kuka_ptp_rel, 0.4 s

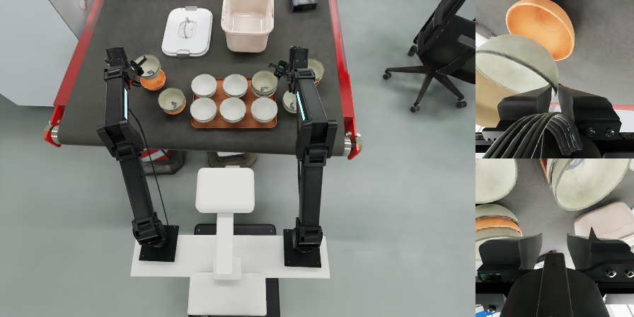R joints 3 141 126 -27 -4 25, 654 -201 145, 71 9 -69, 20 92 33, 34. L joints 16 153 147 -37 0 -28, 655 428 126, 68 19 -71, -56 76 -34, 9. Camera -42 -40 937, 36 2 -93, 4 -100 -1

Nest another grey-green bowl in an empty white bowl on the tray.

R: PTP_REL {A1 -4.32, A2 0.56, A3 -2.85, A4 7.24, A5 5.41, A6 7.31}
R: GRIP(35.4)
L: PTP_REL {A1 -7.15, A2 -8.21, A3 -8.22, A4 -1.05, A5 3.20, A6 4.40}
L: GRIP(0.0)
